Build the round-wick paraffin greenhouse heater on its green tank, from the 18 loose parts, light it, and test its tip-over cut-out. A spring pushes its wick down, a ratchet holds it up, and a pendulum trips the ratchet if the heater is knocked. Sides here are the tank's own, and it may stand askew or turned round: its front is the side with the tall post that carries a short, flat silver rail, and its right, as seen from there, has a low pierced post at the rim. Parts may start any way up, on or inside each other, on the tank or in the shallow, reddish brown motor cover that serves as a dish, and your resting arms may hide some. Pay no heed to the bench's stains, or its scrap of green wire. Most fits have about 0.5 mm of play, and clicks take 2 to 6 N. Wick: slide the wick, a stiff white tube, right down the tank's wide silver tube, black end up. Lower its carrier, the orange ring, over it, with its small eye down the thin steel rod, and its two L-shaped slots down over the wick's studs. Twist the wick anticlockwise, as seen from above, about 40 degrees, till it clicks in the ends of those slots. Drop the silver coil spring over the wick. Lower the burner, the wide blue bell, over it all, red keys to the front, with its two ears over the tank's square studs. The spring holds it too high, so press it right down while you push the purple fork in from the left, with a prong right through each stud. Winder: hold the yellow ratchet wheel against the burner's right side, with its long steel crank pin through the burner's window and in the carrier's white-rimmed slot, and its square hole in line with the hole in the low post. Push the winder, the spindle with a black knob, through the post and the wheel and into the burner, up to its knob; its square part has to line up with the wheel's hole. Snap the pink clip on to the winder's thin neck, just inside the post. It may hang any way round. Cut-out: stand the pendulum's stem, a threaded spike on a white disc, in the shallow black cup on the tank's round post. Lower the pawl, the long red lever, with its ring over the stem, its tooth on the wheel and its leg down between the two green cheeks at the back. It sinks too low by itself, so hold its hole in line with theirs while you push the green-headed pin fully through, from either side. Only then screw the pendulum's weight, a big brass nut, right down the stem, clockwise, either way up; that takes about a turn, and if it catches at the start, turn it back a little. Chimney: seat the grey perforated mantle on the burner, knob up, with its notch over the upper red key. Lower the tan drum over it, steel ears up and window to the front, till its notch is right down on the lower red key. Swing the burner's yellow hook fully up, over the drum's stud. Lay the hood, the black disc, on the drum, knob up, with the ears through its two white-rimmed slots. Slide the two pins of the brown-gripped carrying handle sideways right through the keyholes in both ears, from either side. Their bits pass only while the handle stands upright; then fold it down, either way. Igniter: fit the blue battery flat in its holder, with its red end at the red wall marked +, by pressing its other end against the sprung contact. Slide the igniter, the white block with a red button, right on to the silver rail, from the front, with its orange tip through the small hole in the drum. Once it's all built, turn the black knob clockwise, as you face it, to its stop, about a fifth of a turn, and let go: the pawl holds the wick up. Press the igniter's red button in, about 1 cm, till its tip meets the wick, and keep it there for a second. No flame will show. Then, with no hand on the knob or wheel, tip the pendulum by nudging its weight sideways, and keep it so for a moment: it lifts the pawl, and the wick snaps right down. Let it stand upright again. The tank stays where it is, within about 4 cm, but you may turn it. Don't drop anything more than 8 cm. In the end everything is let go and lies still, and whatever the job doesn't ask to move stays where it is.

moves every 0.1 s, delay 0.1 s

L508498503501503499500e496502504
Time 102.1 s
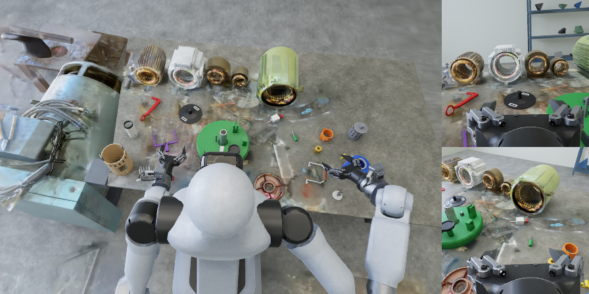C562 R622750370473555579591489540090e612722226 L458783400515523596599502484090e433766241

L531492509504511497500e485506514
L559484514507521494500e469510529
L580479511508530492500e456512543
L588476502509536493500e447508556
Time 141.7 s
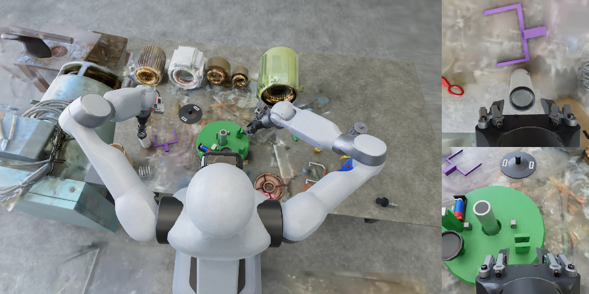C562 R538793430457585530549494587047e628701344 L410796420475597498509500400064e406666359

L496507500
L496507500
L498508499
L498508500
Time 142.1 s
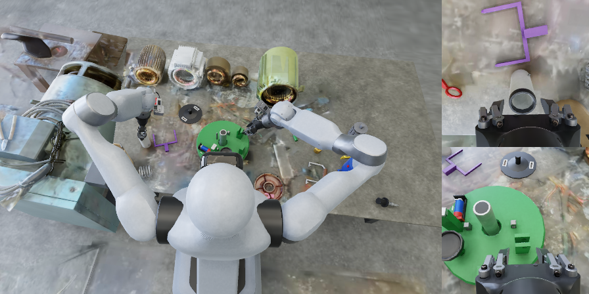C562 R538793430457585530549494587047e628701344 L409799420475597498509500400064e408666361

L498509500e507502506
L499507500e508500505
L498502499499500501460
L499501500499500500460
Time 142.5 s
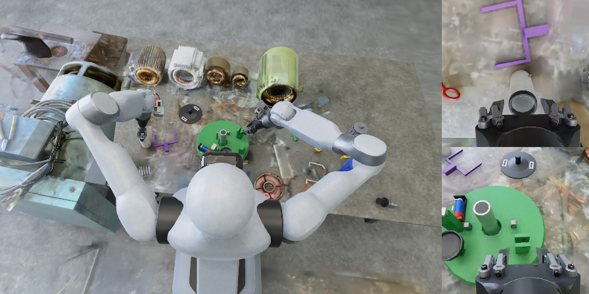C562 R538793430457585530549494587047e628701344 L408801420475597498509500400058e410667362

L500501500500500500460
L500501499500500500460
L500501499500500500460
L500501499500500500460
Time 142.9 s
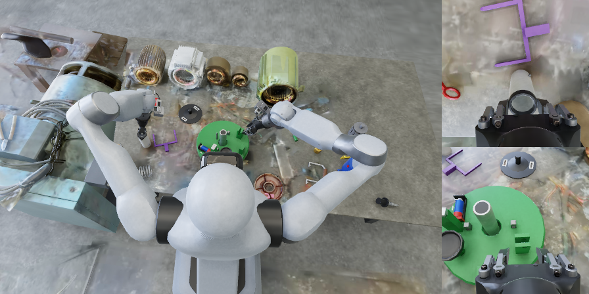C562 R538793430457585530549494587047e628701344 L408801420475597498509500400047e410666362

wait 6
L500483499
L500466499
L500449504
L500444503
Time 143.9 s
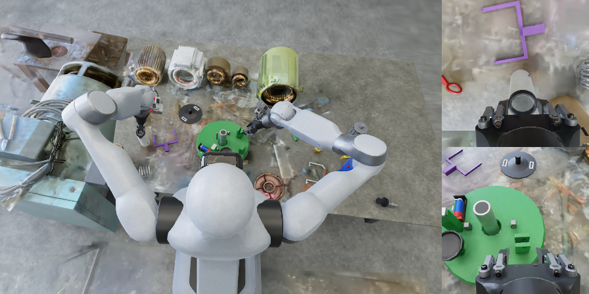C562 R538793430457585530549494587047e628701344 L408793419475597497509499400047e410661359

L500442503
L500442503e509467480
L500441503e511468480
L499440502
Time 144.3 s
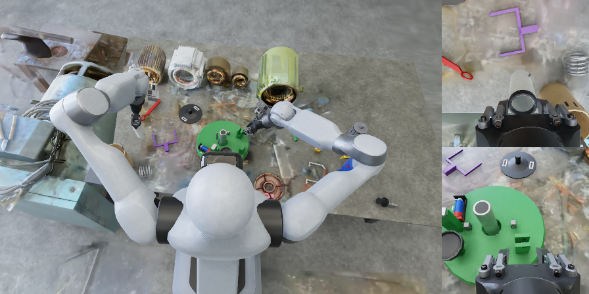C562 R538793430457585530549494587047e628701344 L408767419475597497509499400047e411648351

L499464503
L499488504
hold
hold
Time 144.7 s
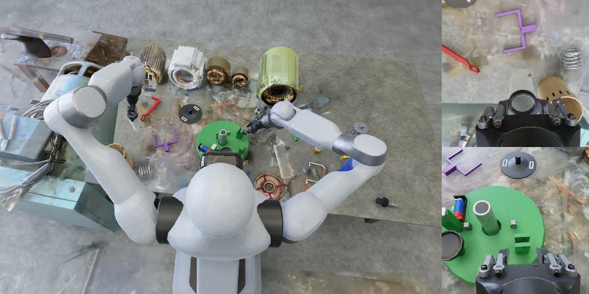C562 R538793430457585530549494587047e628701344 L408758420475597498509500400047e413643347

L502499504500503501490e502500501
L509499514502511502490e505500504
L522497527504522503490e509499506
L539497537505531504490e512500509
L557497542505539504490e516501511
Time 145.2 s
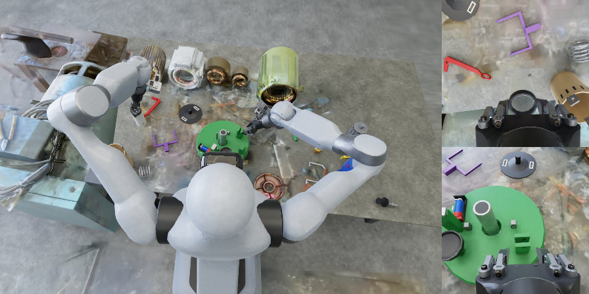C562 R538793430457585530549494587047e628701344 L413757428472596508486504401047e415643348

L577498540505545503490e518501513
L594500533504550503490e520501513
L608503519501553502490e522502514
L615506502499553502490e523503514
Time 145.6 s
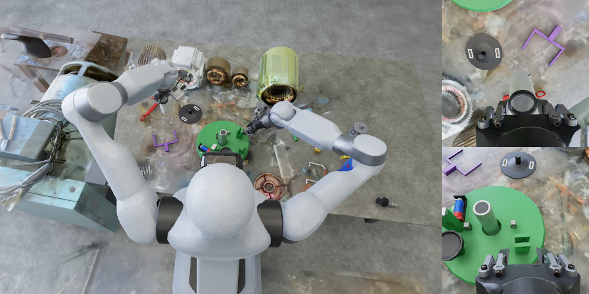C562 R538793430457585530549494587047e628701344 L450757444484593533419507442047e424643354

L613507485498551502490e522504513
L606509468495548502490e521504512
L591510458494544503490e520504511
L573509455494538503490e517504509
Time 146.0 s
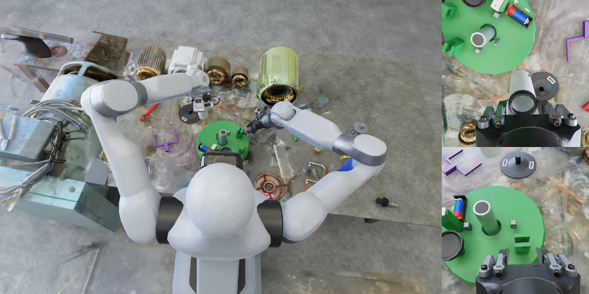C562 R538793430457585530549494587047e628701344 L487760437503594533400503503047e431645358

L555508457495531503490e514504507
L538506466496523503490e511503506
L522504478497513502490e507502504
L509501493499505500490e503501502
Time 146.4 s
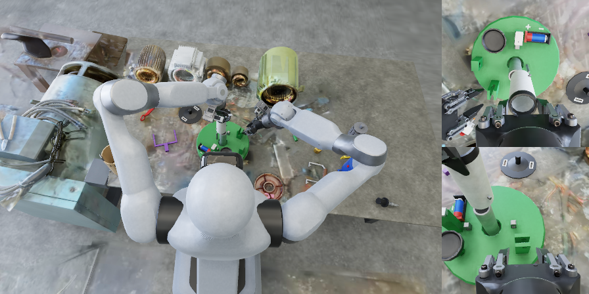C562 R538793430457585530549494587047e628701344 L507763422511597523410500543047e437646361

L502499499
hold
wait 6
L501503501500501500490
L501506501500503500490
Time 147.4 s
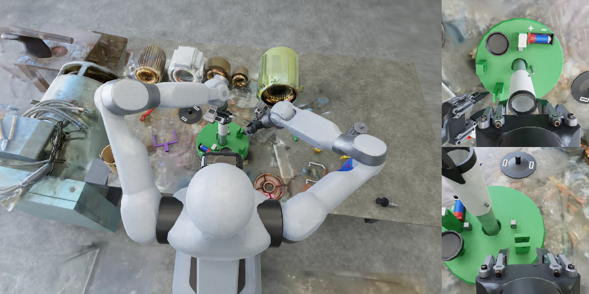C562 R538793430457585530549494587047e628701344 L508763422511597523411500545047e437646361

L501506499
L501503499
Le497505503
Le497505503
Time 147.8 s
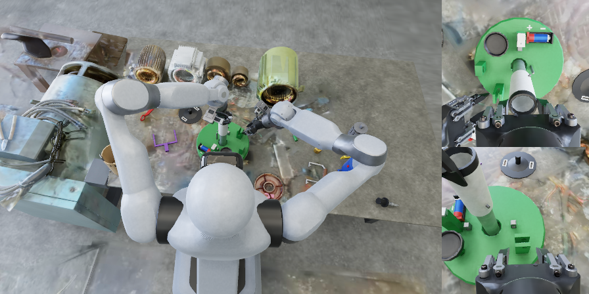C562 R538793430457585530549494587047e628701344 L508764422512597523412500547047e437647362

hold
L500503500
L500507500
L500507500
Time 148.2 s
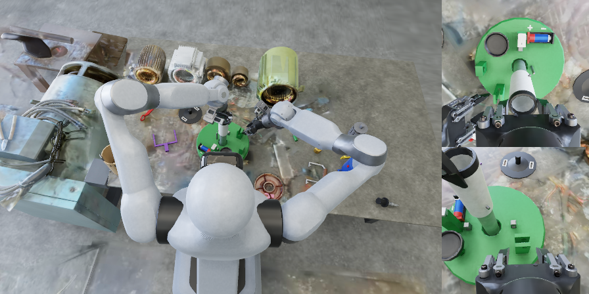C562 R538793430457585530549494587047e628701344 L508765422512597523412500547047e436649363

L500507499
L500508500
L500509499e496510506
L500509499e496511506
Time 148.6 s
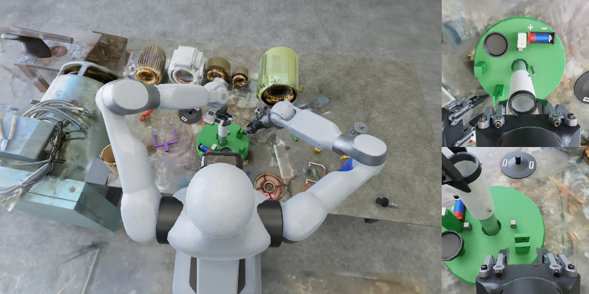C562 R538793430457585530549494587047e628701344 L508767422512597523412500547047e436650364

L500508499
L500508499
L500509499
L500509499
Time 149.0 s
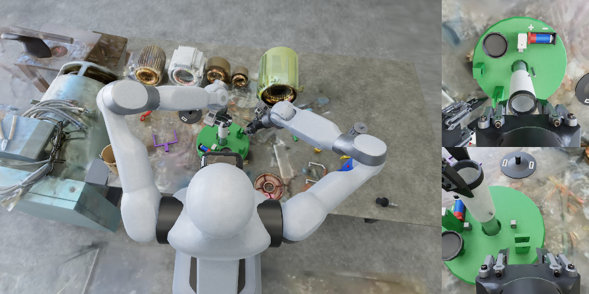C562 R538793430457585530549494587047e628701344 L508771422512597523412500547047e435653366

L500509499
L500509499e498510505
L500509499e497511506
L500507499
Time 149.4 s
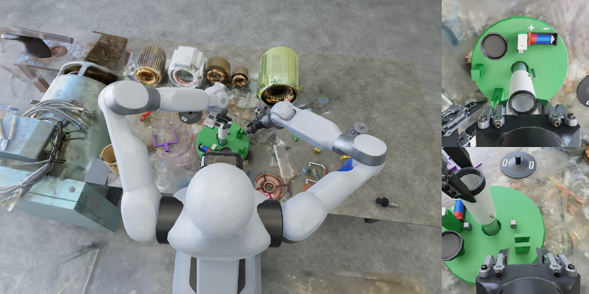C562 R538793430457585530549494587047e628701344 L508774422512597523412500547047e435655367

L500506500
L500507500
L500509499
L500509499
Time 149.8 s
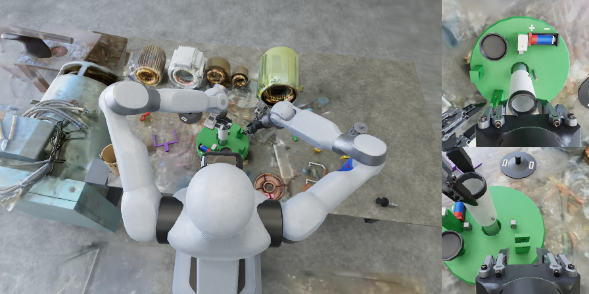C562 R538793430457585530549494587047e628701344 L508776422512597523412500547047e434657368

L500509499
L500509499
L500509499e498510505
L500509500e497511505
